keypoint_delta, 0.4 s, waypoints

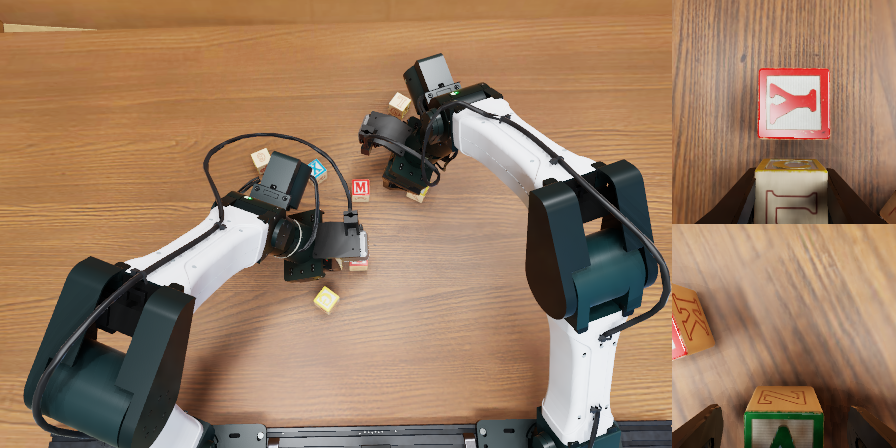R 88 765 370, -32 94 12, 35 0 94, 57. L -18 763 212, 51 86 2, 2 1 -100, 28. Camera 788, -2 94 33, 100 2 0

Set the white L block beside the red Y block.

R500501500511499533487499467 L500501500501501473499501526
